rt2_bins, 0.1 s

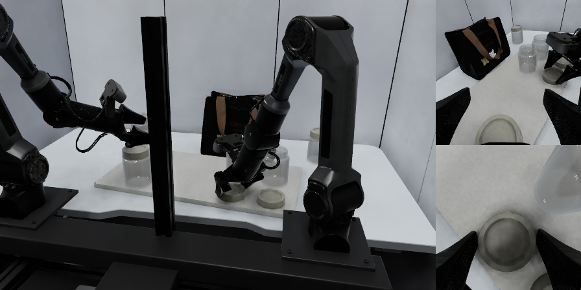R 237 -98 36, 37 37 -85, 69 -72 -1, 76. L 253 132 180, 58 -74 -35, -82 -55 -18, 99. Camera -576 -188 487, 92 14 -38, 16 -99 1

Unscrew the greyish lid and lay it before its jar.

0 128 128 128 128 128 129 27 125 138 126 129 127 130 0
